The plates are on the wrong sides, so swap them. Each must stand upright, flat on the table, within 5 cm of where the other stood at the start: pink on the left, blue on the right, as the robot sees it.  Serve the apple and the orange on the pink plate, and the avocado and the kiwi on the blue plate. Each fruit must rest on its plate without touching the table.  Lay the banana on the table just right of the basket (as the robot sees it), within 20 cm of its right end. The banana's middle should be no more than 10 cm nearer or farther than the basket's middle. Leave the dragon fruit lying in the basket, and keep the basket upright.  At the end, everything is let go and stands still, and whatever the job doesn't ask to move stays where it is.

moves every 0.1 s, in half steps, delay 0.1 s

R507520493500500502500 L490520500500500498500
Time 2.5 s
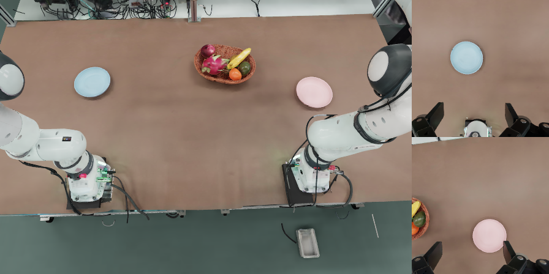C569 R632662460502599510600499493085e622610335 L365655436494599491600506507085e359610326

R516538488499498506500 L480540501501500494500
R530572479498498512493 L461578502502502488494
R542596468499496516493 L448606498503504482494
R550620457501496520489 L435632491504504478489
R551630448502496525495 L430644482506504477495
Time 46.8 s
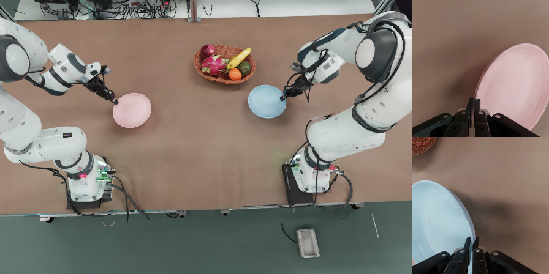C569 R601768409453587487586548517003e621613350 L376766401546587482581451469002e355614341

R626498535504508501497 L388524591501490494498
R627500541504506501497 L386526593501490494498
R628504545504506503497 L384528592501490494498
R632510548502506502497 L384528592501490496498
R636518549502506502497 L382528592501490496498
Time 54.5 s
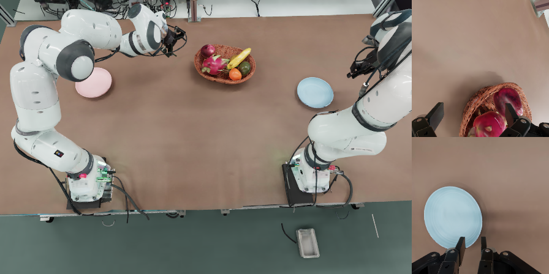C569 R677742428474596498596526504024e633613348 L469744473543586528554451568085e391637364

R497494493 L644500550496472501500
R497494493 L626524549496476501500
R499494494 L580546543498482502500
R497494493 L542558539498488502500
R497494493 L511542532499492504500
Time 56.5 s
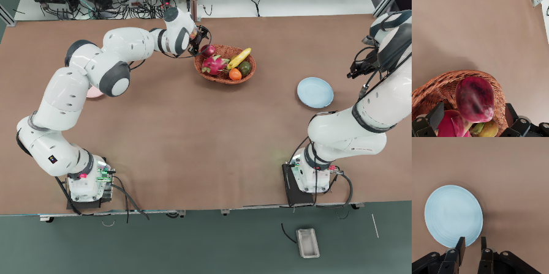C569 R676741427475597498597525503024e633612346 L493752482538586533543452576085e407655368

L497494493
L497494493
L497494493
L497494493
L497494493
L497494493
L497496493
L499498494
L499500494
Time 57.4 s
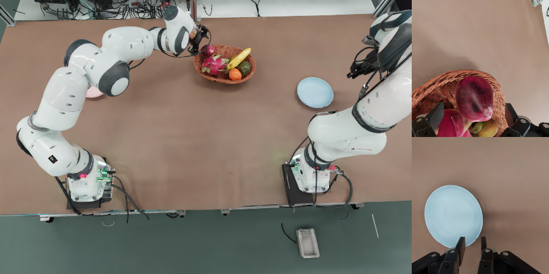C569 R676741427475597498597525503024e633613346 L492750481538587532543452577085e407655368

L499502494
L499504494
L499504494
L499504494
L499504496
L497504495
L496502497
L496502497
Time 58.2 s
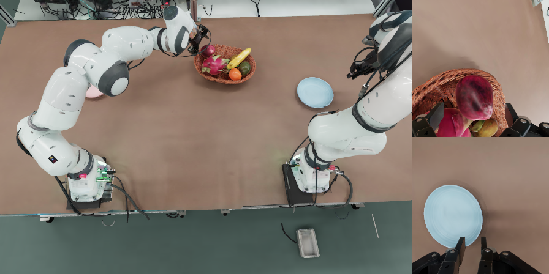C569 R676742427475597498597525503024e633613346 L493751481539587532543452577085e407656368

L506522503502502502500
L515540510502504502500
L525560520504506503500
L535576532506506503500
L538570539506506501500
L538560539506504501500
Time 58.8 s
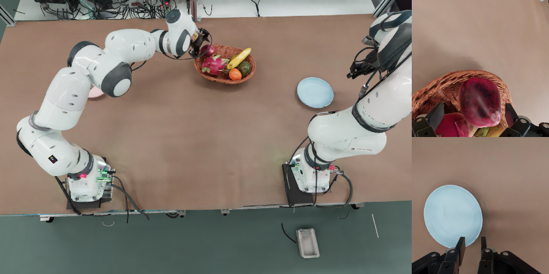C569 R676742427475597498597525503024e633613346 L494758481537588531546454575085e409660370

L533546536
L529534531
L526528529
L524528526
L520522524
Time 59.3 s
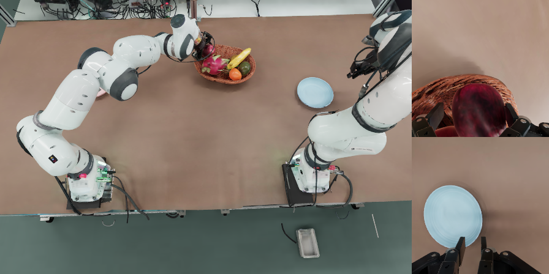C569 R677741427475597498597525503024e633613346 L498765484537587531547453575085e411669372

L517518519
L516512517
L512510514
L512508514
L510508512
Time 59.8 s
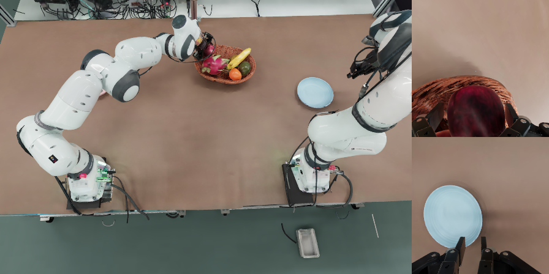C569 R677742427475597498597525503024e633613346 L499766485537587532547453575085e411672373

L510508512
L510510512
L510510512502500498460
L510510512502500498460
L510510512502500498460
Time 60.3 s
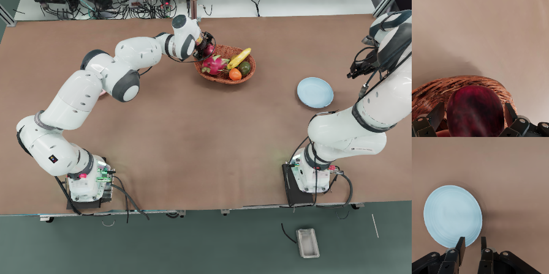C569 R677742427475597498597525503024e633613346 L499766485537587532547453575072e411672373

L509510510502500498460
L509512510502500498460
L509510510502500498460
L503494509
L498478510
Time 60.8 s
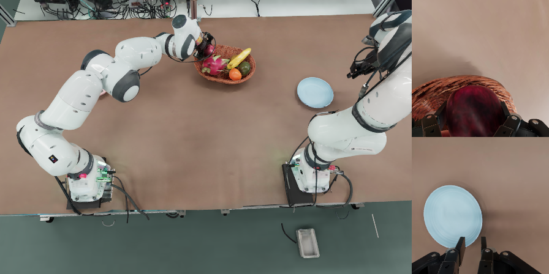C569 R676742427475597498597525503024e633613346 L499766486537587532547453575071e411672373

L490460509
L483442507
L474432500
L463430488
L457440477
L454450470
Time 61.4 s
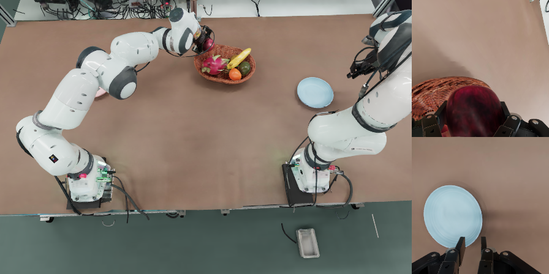C569 R676742427475597498597525503024e633613346 L496755489539586534544451575071e409666372

L464470472499506504490
L474484475499506504490
L483496479499506504490
L489500482502506502490
L492500485502506502490
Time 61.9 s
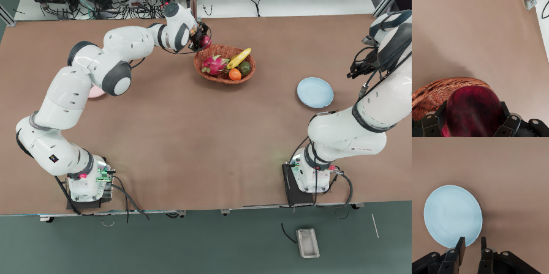C569 R676742427475597498597525503024e633613346 L492751487538587533545452575071e407660371

L494498487502506502490
L496494487502506500490
L496494487502506500490
L496494489502506500490
L496494489
L494494489
L494494489
L494494489
L496494489
L496494489
L495494491
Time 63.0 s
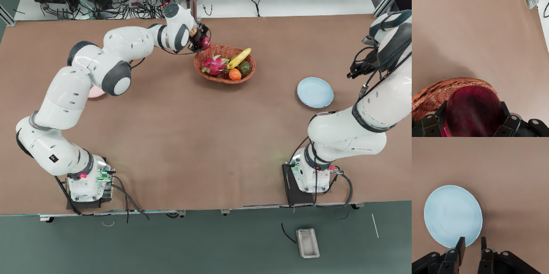C569 R676741427475597498597525503024e633613346 L492752486537587532546452575071e407659371

L497494491
L497494493
L497494493
L497494493
L497496493
L497496493
L499496494
L499494494
L499494494
R479496507502504498500 L476496488502502500490
R459492514503506496500 L454498482500502502490
R421486528503514494505 L413498472497504504490
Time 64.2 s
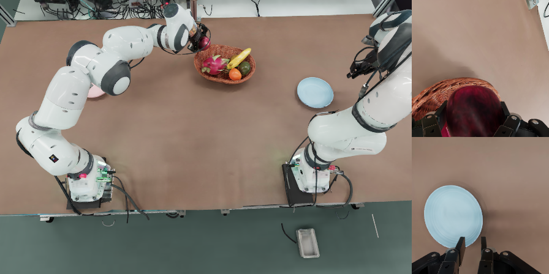C569 R675741427475597498597525502024e632612346 L490752486537587532547453575071e405657370

R388478539506520491505 L381498460495504503490
R357470546510526487509 L350496449493504505490
R338464547510528485500 L334494436491504505490
R333462542513530484508 L325494429489504504490
R336462538513530484500 L326492425489502502490
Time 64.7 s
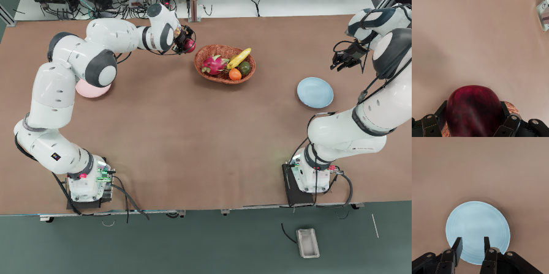C569 R650738439480598502597520487033e627611342 L464754481533590528550459576071e395645369

R342464537513532484508 L326494425491502503490
R346466536511532484500 L327496427491502503490
R350468538511532484508 L329496430491502503490
R351468543511530484500 L333496432493502503490
R353468547512530486508 L334496434491502503490
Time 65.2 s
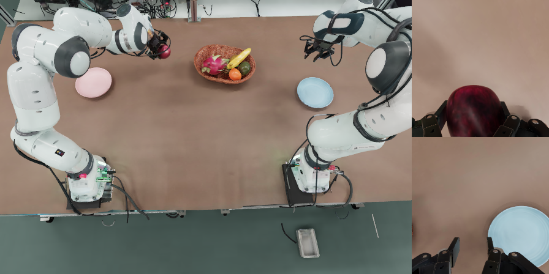C569 R619732448491599509594511468045e621610338 L431755471529593521553466578071e381632364

R351464555512530486500 L337494433491502503490
R352466561512530488507 L338494435491502503490
R349472569510532487500 L336492437491502503490
R347490570508532487518 L336492439491502503490
R344504572506532487515 L335492441491500503490
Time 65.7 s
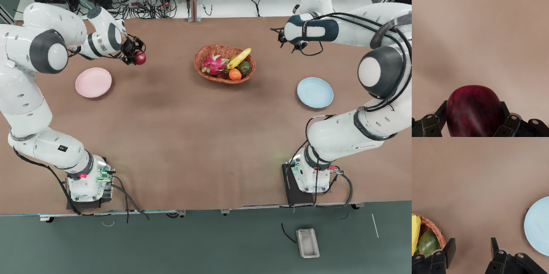C569 R589725457503599516587505450053e615612343 L398757461524596514556474579071e369624359

R342524574502532488514 L337492443493500503490
R342538575500530488500 L339492445493502505490
R346556576500530488500 L339494445493504505490
R348570576500530488500 L336494447493504505490
R374588567500526490500 L348506453493504507490
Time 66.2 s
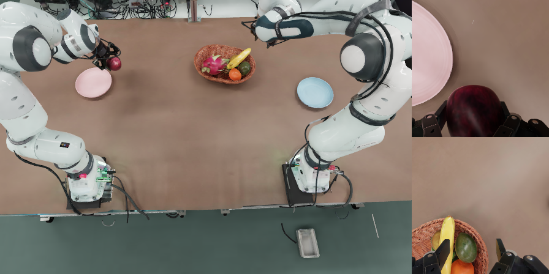C569 R560730467515598515575499434067e608619361 L366758451521597508557481580071e361621355

R399600559500522490500 L359518457493504507490
R440594547501514492500 L400544467495502505490
R470580536503508494500 L433566479
R490546525505502497500 L465574492
R497516518505500497500 L483576507
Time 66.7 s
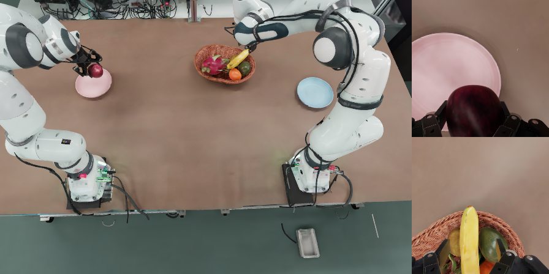C569 R548748473519598511568495427067e600631378 L346765443518598503558487580071e356621356

R496496513507498497500 L493566515
R494490509509498497500 L499556520506500499490
R493494505507498497500 L496536524507500497490
R495496503507498497500 L494518525507498497490
R495496503506498499500 L492506527507498497490
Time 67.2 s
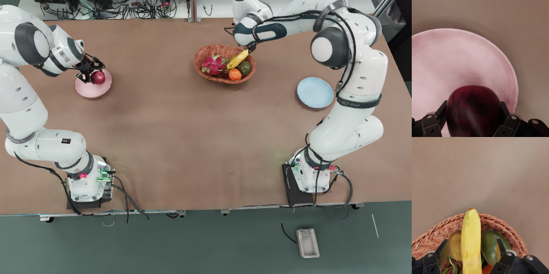C569 R548748474519597511568495427067e599632379 L346775441518598502559488580071e356625361

R497496504506498499500 L491502529506498499490
R497496504506498499500 L492502527506498499490
R497496504506498499500 L494502527506498499490
R495496503506498499500 L494502525506498499490
R495496503506498499500 L494502525506498499490
R496496501 L494502525506498499490
R498496502 L494502525506498499490
R498496502 L494502525506498499490
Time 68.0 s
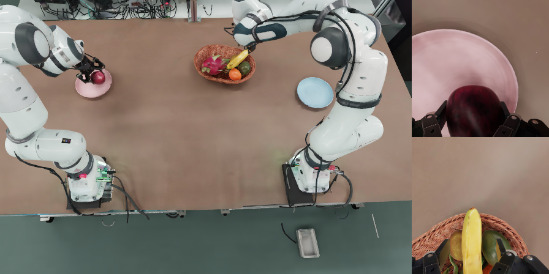C569 R547748475519597512568496427067e599632379 L346775442518598503559487580071e356625362

L494504521
L495506515
R503498496 L496506510
R505498495 L497504504
R505500495
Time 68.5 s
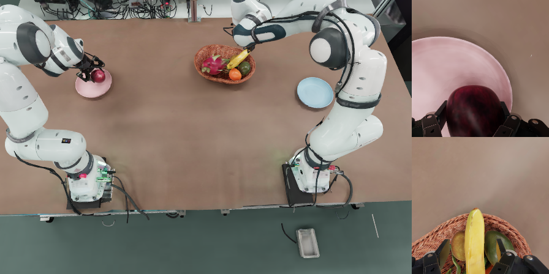C569 R547748476520597514568497427067e598632379 L345775445518598505559485580070e356626363

R505500495
R505500495
R503500496
R503500496
R503500496
R503500496
R503500496
R503500496
R503500496
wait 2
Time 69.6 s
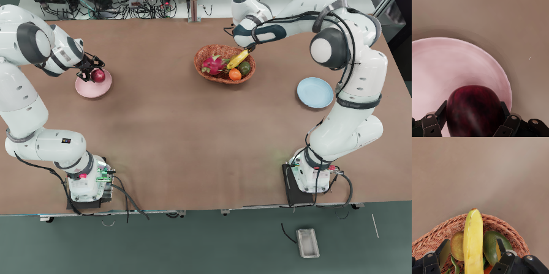C569 R547748475520597514568497427067e598632378 L345775445518598505559485580070e356626363

hold
hold
hold
R502518502500500498500 L500500500500500500515
R505534505 L500500500500500500515
R507558505501500494500 L500500500500500500515
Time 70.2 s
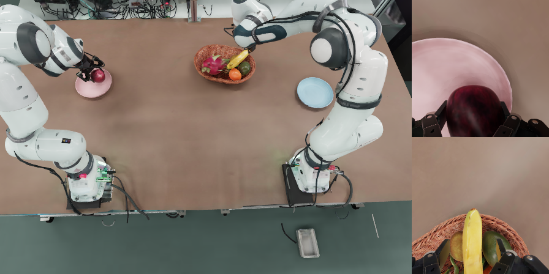C569 R548748475520597515568497427067e598632379 L345775445518598505558485580076e356626363

R507576509499500494500 L500500500500500500510
R502578511 L500478500
R498572514 L498456500
R497560516 L492428497
R497548518 L491402490
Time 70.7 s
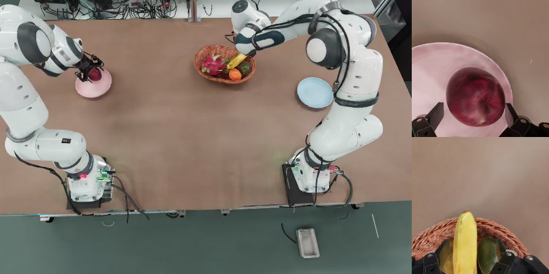C569 R551759474523596514568495427067e597635381 L343774446518598506558485580085e355625361

R497540520 L494378485498502502500
R497538520 L497364479495500505500
R495530517 L502358476494498511500
R492524515 L504360474493498515500
R490518515 L506382473494498513500
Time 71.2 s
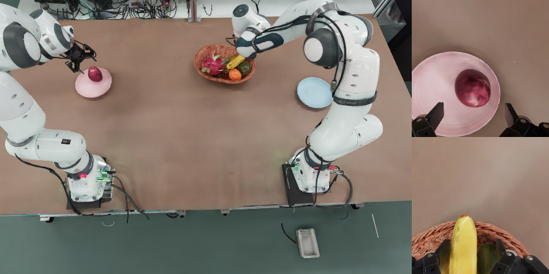C569 R552764475523596514568495427067e597637383 L340753447514599505560487579085e355619351

R488514514 L506406473494496511500
R488514514 L504442474495496507500
R490514515 L502468476495496507500
R490514515 L500486478493496505500
R490512515 L500490478493496505500
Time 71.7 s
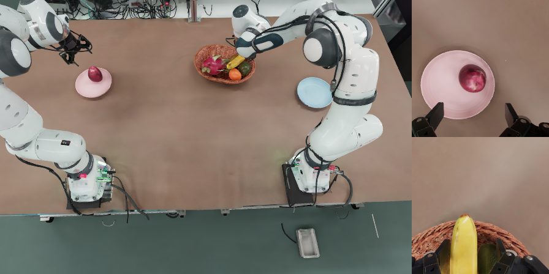C569 R552764475523596514568495427067e596637383 L341742447511599505561489579085e355615343

R492510513500500498460 L500490478495496505500
R492508513500500498460 L501490480495496505500
R494508511500500498460 L501490482495498505500
R494510511500500500460 L501490482495498505500
R494510509500500500464 L501490482495498505500
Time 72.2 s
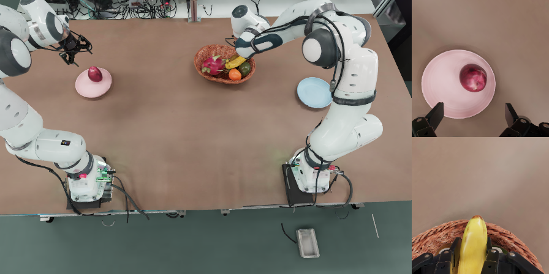C569 R551764476523596515569495427035e596638384 L341742447512599505560489579085e355615343

R494510509500500500466 L499490482495498505500
R494494509500500500466 L499490482495498505500
R494478509500500500466 L501488484497496504500
R496460510 L501488484
R499444506 L501488484
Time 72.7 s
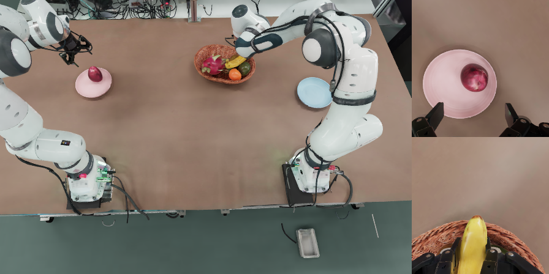C569 R551763477523596516569496427034e596637383 L341742446511599504561490579085e355615343

R511434498 L501488484
R520430491 L503488484
R527440484494500499490 L503488484
R534452477492500499490 L503490484
R530472475490498500490 L503490484
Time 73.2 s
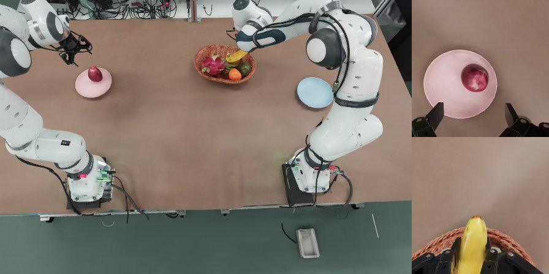C569 R553752479524595519568497427034e598634380 L341742446510599504560491579085e355615343

R522488475490498500490 L503492484
R514496476489498502490 L503492484
R507498479491500503490 L503492484
R503498480491500503490 L503492484
R503496482491498503490 L502492486
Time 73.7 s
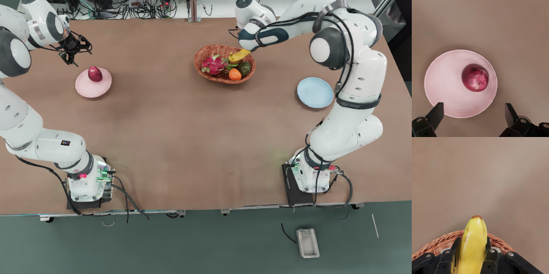C569 R555751478524595518568496427034e599632379 L341742446509599503560492580085e355615342

R503496482491498503490 L502494488
R503496482491498503490 L501496492
R503496482491500503490
R503496484491500503490
R504494487494500501490 L500504502
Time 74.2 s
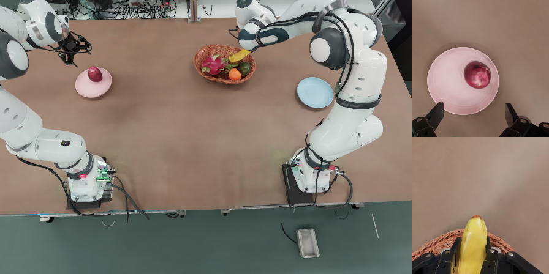C569 R555751478524596517568496427034e599632379 L341740444509599503559492580085e355614340

R504494487494500501490 L500504502
R504494487 L499504504
R504494487494498501490 L499502504
R504494487 L499502504
R504494487 L499502504
R504496487 L499502504
R504496487 L497502504
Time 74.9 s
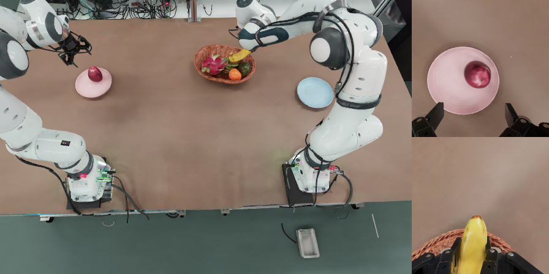C569 R555751477524596517569496427034e599632378 L341741444509599503559492580085e355614340

R504496488 L497502504
R502496490 L497502504
R500496490 L497502504
R499496492 L497502504
R499498494 L499502504
